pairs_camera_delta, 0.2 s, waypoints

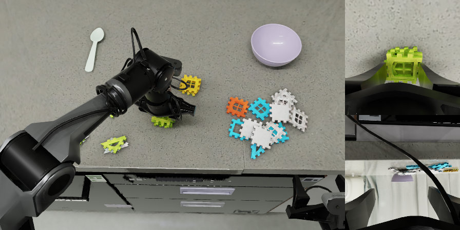R 313 143 643, -7 -66 75, -100 6 -3, 85. L -23 -5 757, 13 34 93, -96 -21 21, 47. Camera 715, -3 -45 -89

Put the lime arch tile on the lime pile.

R: position x=+0 y=+0 z=+0 | L: position x=+1 y=-5 z=-1 rotation rx=+1.4 ry=+0.2 rz=-0.7 grip=-45
